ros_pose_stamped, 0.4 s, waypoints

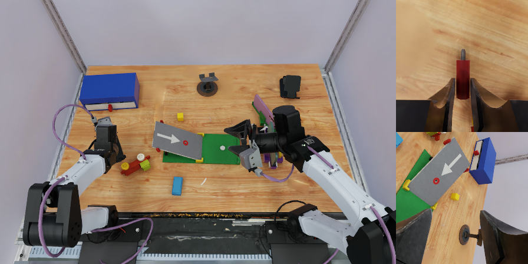R 222 -77 230, 7 94 -33, 50 25 83, 59. L 269 332 41, 60 24 -76, 35 -94 -2, 15. Camera -196 -4 958, 52 2 -85, 1 -100 -2
right_pose: {position: {x: 0.2218, y: -0.0773, z: 0.2298}, orientation: {x: -0.233, y: -0.781, z: -0.566, w: 0.121}}
right_gripper: {position: 0.0589}
left_pose: {position: {x: 0.2688, y: 0.3318, z: 0.0414}, orientation: {x: -0.924, y: -0.162, z: -0.340, w: 0.071}}
left_gripper: {position: 0.0152}

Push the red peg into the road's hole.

right_pose: {position: {x: 0.2215, y: -0.0768, z: 0.2299}, orientation: {x: -0.230, y: -0.783, z: -0.565, w: 0.122}}
right_gripper: {position: 0.0597}
left_pose: {position: {x: 0.2832, y: 0.3341, z: 0.0562}, orientation: {x: -0.911, y: -0.167, z: -0.372, w: 0.067}}
left_gripper: {position: 0.0000}
